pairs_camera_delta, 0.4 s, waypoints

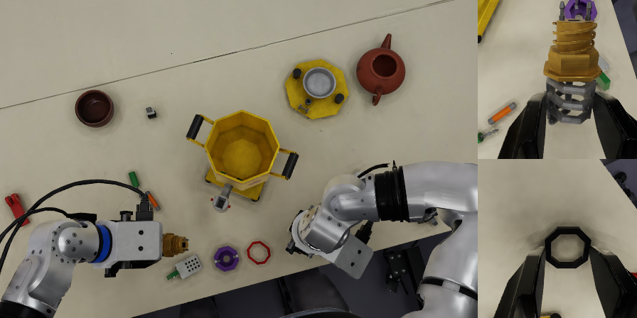R 106 121 813, -1 19 98, -52 83 -17, 34. L -125 129 750, 57 16 81, 2 98 -21, 33. Camera 833, 0 -21 -98

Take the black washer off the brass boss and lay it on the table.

R: position x=+0 y=+1 z=+0 rotation rx=+0.0 ry=+0.1 rz=+0.1 grip=+15 | L: position x=+0 y=+0 z=+0 rotation rx=+0.0 ry=+0.0 rz=+0.0 grip=-33
